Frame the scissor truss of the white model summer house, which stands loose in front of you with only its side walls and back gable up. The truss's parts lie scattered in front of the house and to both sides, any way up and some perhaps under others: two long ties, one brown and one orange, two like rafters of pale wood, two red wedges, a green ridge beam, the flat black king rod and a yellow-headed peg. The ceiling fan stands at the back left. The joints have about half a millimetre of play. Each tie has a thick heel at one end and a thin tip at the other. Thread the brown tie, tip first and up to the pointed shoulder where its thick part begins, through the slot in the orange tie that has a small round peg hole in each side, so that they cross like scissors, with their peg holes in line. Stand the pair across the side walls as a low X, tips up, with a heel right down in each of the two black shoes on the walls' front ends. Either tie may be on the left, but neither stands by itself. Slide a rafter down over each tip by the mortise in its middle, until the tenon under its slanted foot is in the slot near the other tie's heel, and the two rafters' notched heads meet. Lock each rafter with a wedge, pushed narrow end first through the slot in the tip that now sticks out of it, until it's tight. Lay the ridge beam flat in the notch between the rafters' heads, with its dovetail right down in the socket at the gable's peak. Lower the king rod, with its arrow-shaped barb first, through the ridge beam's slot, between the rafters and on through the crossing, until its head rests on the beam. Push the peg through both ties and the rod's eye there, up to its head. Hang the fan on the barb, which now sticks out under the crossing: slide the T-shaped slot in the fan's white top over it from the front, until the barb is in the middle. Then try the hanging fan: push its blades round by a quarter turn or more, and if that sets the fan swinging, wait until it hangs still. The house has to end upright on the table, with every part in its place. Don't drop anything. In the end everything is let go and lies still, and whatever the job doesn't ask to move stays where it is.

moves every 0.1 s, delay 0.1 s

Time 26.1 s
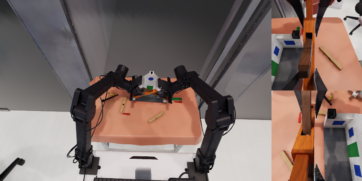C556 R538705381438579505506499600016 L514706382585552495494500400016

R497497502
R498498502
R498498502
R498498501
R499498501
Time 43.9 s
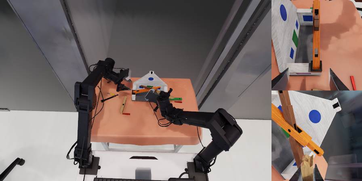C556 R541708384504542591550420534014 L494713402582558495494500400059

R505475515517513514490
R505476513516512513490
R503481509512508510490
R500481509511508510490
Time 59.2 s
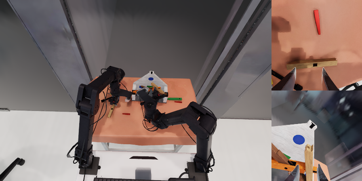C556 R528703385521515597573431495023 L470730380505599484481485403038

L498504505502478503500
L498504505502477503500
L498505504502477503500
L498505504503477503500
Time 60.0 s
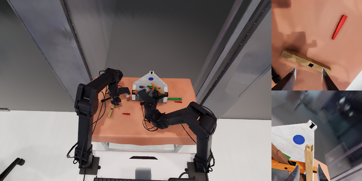C556 R528703385521515597573431495023 L467733381503599489535489407038

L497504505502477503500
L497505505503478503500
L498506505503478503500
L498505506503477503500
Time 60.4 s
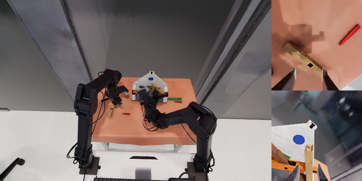C556 R528703385521515597573431495023 L466735381501600491560492420038

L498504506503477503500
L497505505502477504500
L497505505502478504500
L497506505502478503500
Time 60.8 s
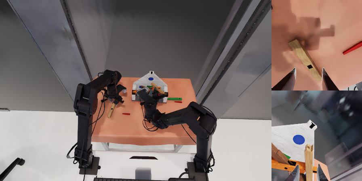C556 R528703385521515597573431495023 L465736382498600492579497439038

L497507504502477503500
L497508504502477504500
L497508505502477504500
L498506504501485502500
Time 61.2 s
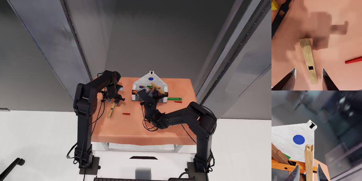C556 R528703385521515597573431495023 L464738383496600493593502463038

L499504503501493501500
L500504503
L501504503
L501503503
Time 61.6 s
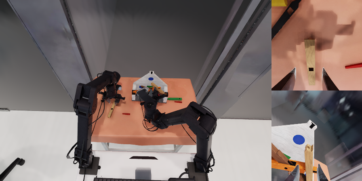C556 R528703385521515597573431495023 L463738383495600493596503472038

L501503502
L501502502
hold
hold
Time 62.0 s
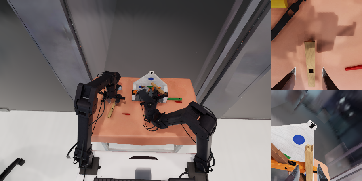C556 R528703385521515597573431495023 L464739384495600493596503472038

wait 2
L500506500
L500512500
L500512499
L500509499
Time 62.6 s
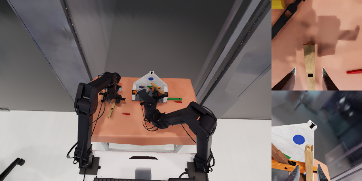C556 R528703385521515597573431495023 L464742383495600493596503472038

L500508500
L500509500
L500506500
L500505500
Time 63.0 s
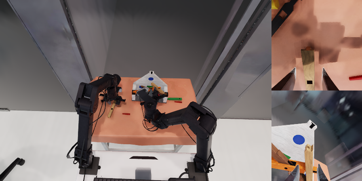C556 R528703385521515597573431495023 L464745383495600494596503472038

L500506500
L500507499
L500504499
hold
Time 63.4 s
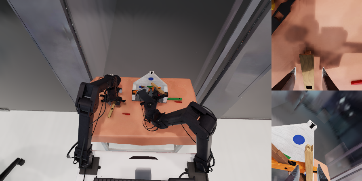C556 R528703385521515597573431495023 L464747383495600494596503472038

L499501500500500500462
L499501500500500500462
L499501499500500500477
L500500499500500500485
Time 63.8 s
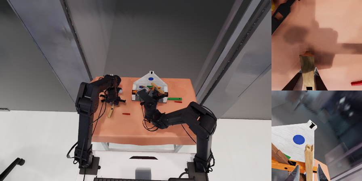C556 R528703385521515597573431495023 L464747384495600494596503472016

L500500499500500500485
L500500499500500500485
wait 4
R499497501494497497537 L501488500499499500490
R498494501487494495537 L501475500499498499490
R497493502483492494523 L505470500497493497490
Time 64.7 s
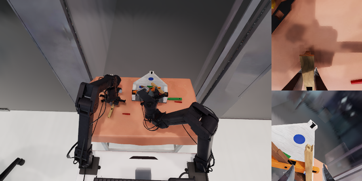C556 R528701385520518596571430499046 L464745383494600493596504473016

R497497501482492493505 L508472500496489495490
R497499499482492492500 L511479497493485494490
R497498499482491493500 L512483496491483493490
R498496499482491493500 L513486496490482493490
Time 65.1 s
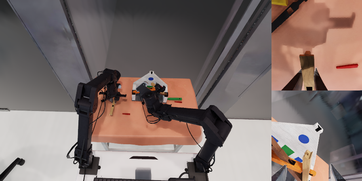C556 R527697386512537592565427521060 L467736384500599487599498487016

R498496499481492493500 L513486496490482493490
R498497498481492493500 L514485497490481493490
R499497497481492493500 L514485497490481492490
R499498497481492492500 L514485496490481492490
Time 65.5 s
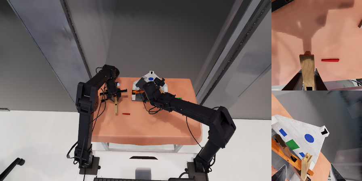C556 R527692387507556583557430542060 L471731383512597477599490510016

R499499496481491492500 L514485496490481492490
R500504496487494494500 L515485498490481493490
R501506496494497496500 L515485498490481493490
R501505497497498497500 L515485499490481492490
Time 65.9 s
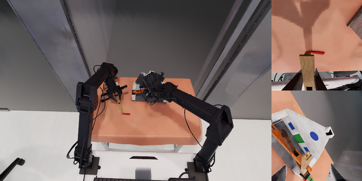C556 R527689387505569572550436558060 L476727382526592470593485535016

R500503498 L515484500490481492490
R500503498 L515484504491481492490
L515485507490481492490
L516486510490481491490
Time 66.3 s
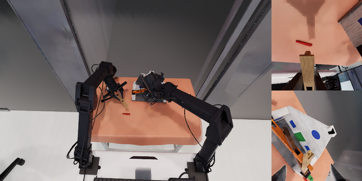C556 R527690387505570571548436559060 L481722383540586468581484557016

L516487512490481491490
L516487514490481492490
L517486515491481492490
L517486515491481491490
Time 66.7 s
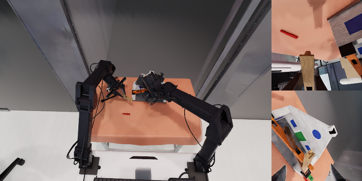C556 R527690387505570571548436560060 L486719387554578469564486576016

L517486516491481491490
L516486517491481491490
L516485516491481491490
L516484516491481491490
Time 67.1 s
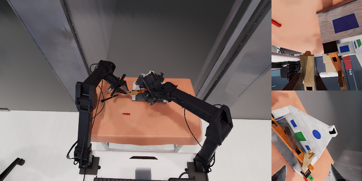C556 R527690387505570571548436560060 L491716392566571474543492590016

L516481517492481490490
L516482516493483490490
L516484513494486492490
L514486510496490493490
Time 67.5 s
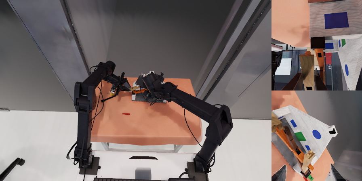C556 R527690387505570571548436560060 L496713397576563484521501598016

L512489507498494494490
L511491504500497495490
L511492503500498496490
L511491502500498496490
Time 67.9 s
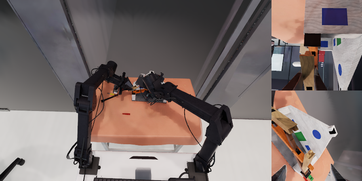C556 R527690387505570571548436560060 L499713399579560487513504599016

L510491502501498496490
L510491503501499496490
L508491503501500497490
L505491502501500497490
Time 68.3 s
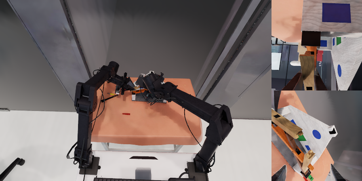C556 R527690387505570571548436560060 L502713399580560489510505599016

L503492502501500497490
L502492502502500497490
L502492501502501497490
L502491501501501497490
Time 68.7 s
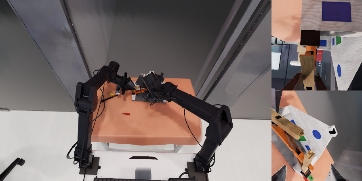C556 R527690387505570571548436560060 L503713400580559489510505599016

L502492501
L501495500
L500497500
hold
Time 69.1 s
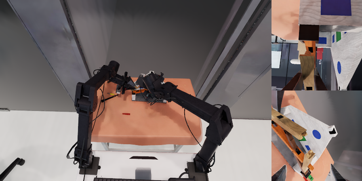C556 R527690387505570571548436560060 L503712400581558489511505599016

hold
hold
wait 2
L502501500501500500490
L504502500
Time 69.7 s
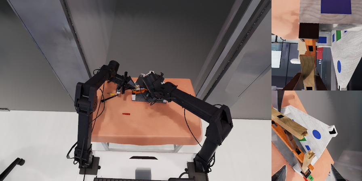C556 R527690387505570571548436560060 L503711400581557489511504599016

L504503500
L504503500
L502503500
L501503500
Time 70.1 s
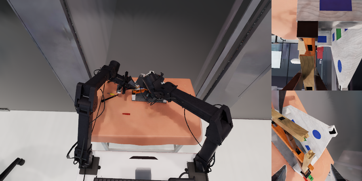C556 R527690387505570571548436560060 L504711400581557489511503599016

L501503500
L501503500
L501503500
L500502500
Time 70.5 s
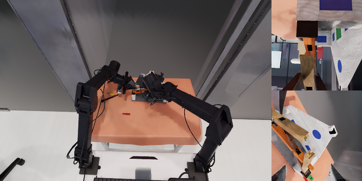C556 R527690387505570571548436560060 L505711400581557489511503599016

L500502500
hold
hold
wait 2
L500502500
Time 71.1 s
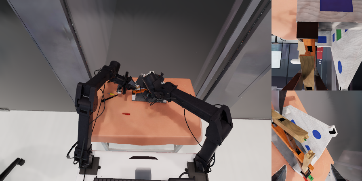C556 R527690387505570571548436560060 L505712400581557489511503599016

L501502500501499501490
L502502500
L502501500
L502501500
L503502500500500500490
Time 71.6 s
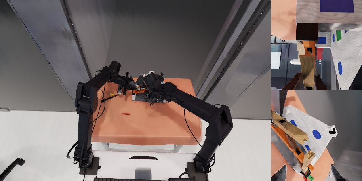C556 R527690387505570571548436560060 L505712400581558490510503599016

L505502500
L506502500
L507503500
L507503500
